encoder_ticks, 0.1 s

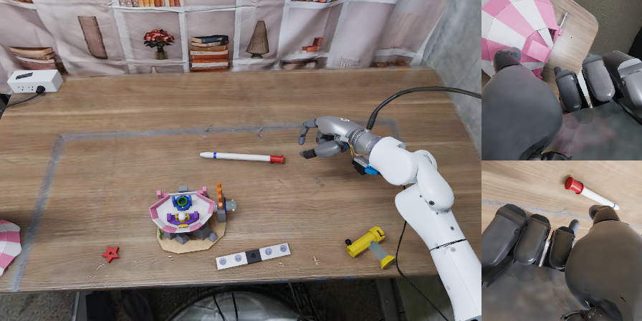R joints -54 -40 -4 -105 -26 -1 37, 574 -206 133, 8 50 -86, -99 16 0, 23, tips -46 -147 232, -45 -178 232, -14 -138 140, 5 -143 133, 21 -150 124. L joints -3 75 82 -83 12 59 -54, 420 610 60, -52 -20 -83, 10 95 -29, 59, tips -73 134 223, -73 204 222, -32 150 130, -10 154 129, 2 168 110. Camera 34 -9 875, 57 -4 -82, -7 -100 0
1429,1598,2008,848,1756,2035,2465,23,-46,-147,232,-45,-178,232,-14,-138,140,5,-143,133,21,-150,124,2008,2900,2977,1102,2186,2722,1439,59,-73,134,223,-73,204,222,-32,150,130,-10,154,129,2,168,110

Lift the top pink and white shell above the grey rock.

1429,1598,2008,848,1756,2035,2465,25,-46,-148,232,-45,-178,232,-14,-138,140,5,-143,133,21,-150,124,2023,2904,2974,1090,2175,2734,1456,61,-73,135,223,-72,203,222,-32,150,130,-10,154,129,2,168,110
